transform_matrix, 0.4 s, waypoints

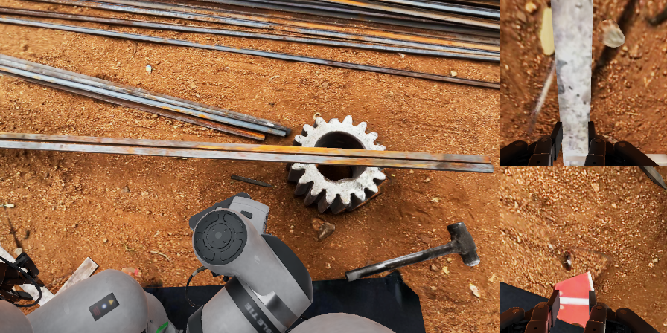R 175 13 77, 3 -8 -100, 57 -82 8, 35. L 33 483 16, -12 -24 -96, 89 -46 0, 32. Camera 112 -5 860, 33 5 -94, 16 -99 0
right matrix: 0.821 0.571 0.027 0.175 0.571 -0.817 -0.081 0.013 -0.024 0.082 -0.996 0.077; gripper: 0.035
left matrix: 0.441 0.889 -0.125 0.033 0.854 -0.459 -0.245 0.483 -0.275 0.002 -0.962 0.016; gripper: 0.032

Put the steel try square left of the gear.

right matrix: 0.821 0.571 0.026 0.175 0.571 -0.817 -0.082 0.013 -0.026 0.083 -0.996 0.077; gripper: 0.000
left matrix: 0.447 0.886 -0.120 0.030 0.850 -0.463 -0.250 0.484 -0.278 0.010 -0.961 0.057; gripper: 0.000
